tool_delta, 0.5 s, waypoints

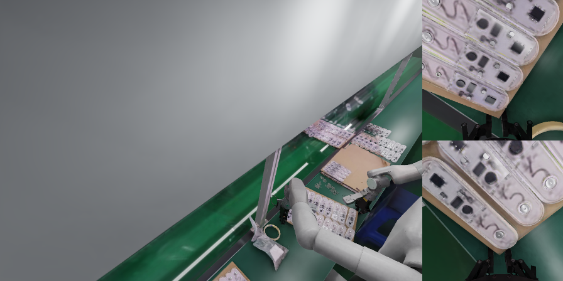R 878 1121 739, 2 100 0, -17 1 99, 17. L 406 1121 693, -1 100 5, -11 5 -99, 14. Camera 1139, 0 62 78, 100 0 0

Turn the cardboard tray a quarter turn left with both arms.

R507524497499502478485 L528558494501501479495
